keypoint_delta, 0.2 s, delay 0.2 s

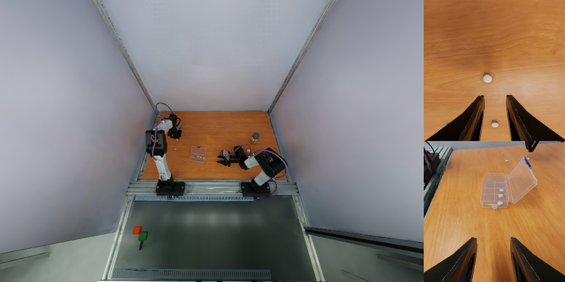R 51 907 364, -90 42 15, 17 2 98, 36. L -302 915 566, -2 100 7, 99 2 -11, 25. Camera 967, 0 86 50, 100 0 0

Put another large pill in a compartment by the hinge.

R500500500499500495500500504 L492520510506500490497501494
